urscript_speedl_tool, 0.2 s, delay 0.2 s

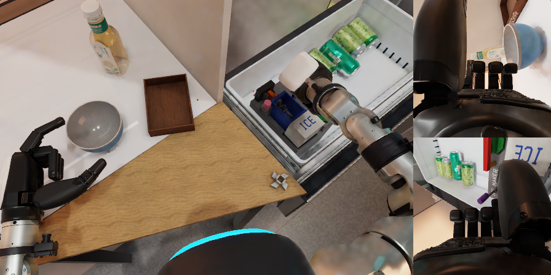R 242 611 390, 7 99 9, -58 -4 82, 34, tips -65 75 186, -70 127 192, -56 85 122, -74 95 117, -93 101 109. L -236 467 197, 68 -17 72, 74 13 -66, 97, tips -25 -37 201, -26 -152 207, -29 -83 134, -49 -88 131, -70 -93 128. Camera 630, 0 91 41, 100 0 0

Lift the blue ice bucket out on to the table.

speedl(in_tool([0.004, -0.013, 0.003, 0.07, 0.05, -0.03]), a=5) # right
rq_move(40) # right
set_thumb([-0.003, -0.035, 0.005]) # right
set_index([0.000, 0.032, 0.006]) # right
set_middle([0.000, 0.000, 0.000]) # right
set_ring([0.000, 0.000, 0.000]) # right
set_little([0.000, 0.000, 0.000]) # right
speedl(in_tool([0.000, 0.000, 0.000, 0.00, 0.00, 0.00]), a=5) # left
rq_move(0) # left
set_thumb([0.000, 0.000, 0.000]) # left
set_index([0.000, 0.000, 0.000]) # left
set_middle([0.000, 0.000, 0.000]) # left
set_ring([0.000, 0.000, 0.000]) # left
set_little([0.000, 0.000, 0.000]) # left
